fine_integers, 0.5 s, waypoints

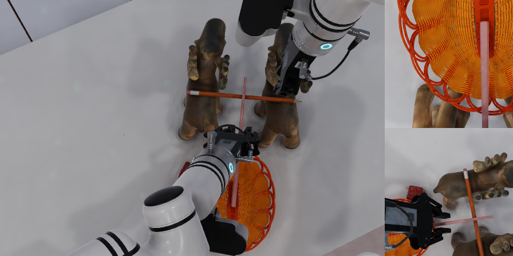R 382 -201 219, 7 11 -99, 77 -64 -1, 24. L 369 -133 100, 38 -54 -75, 62 75 -23, 22. Camera 141 74 1002, 29 -15 -95, -46 -89 0
38194,-20149,21939,-27795,-13042,-1650,2395,36927,-13332,10042,7536,23977,-5763,2162

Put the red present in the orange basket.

38207,-20154,21942,-27799,-13043,-1660,2484,35956,-12137,11728,7527,23989,-5775,2366
